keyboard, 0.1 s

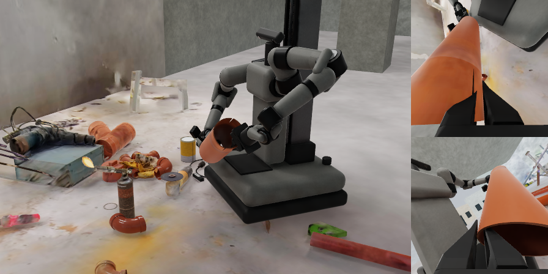R 58 678 1813, 44 -49 -75, -51 56 -66, 11. L 103 587 1498, -44 63 63, 53 76 -39, 6. Camera 974, 0 34 94, 100 0 0

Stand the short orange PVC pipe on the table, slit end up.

R> z39 L> w1 x6
